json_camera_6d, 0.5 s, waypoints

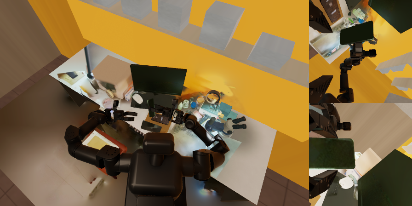R -28 28 1298, -86 -29 42, 47 -13 87, 87. L -126 108 1238, 99 11 -7, -9 22 -97, 108. Camera 1334, -1 -53 -85
{"right": {"position": [-0.028, 0.028, 1.298], "rotation": [0.203, -0.947, -0.247, 0.469, -0.128, 0.874], "gripper": 0.087}, "left": {"position": [-0.126, 0.108, 1.238], "rotation": [0.092, -0.970, -0.225, -0.095, 0.216, -0.972], "gripper": 0.108}}

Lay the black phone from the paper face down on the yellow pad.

{"right": {"position": [-0.061, 0.050, 1.235], "rotation": [0.391, -0.887, -0.245, 0.187, -0.184, 0.965], "gripper": 0.069}, "left": {"position": [-0.122, 0.094, 1.229], "rotation": [0.091, -0.969, -0.228, -0.094, 0.220, -0.971], "gripper": 0.107}}
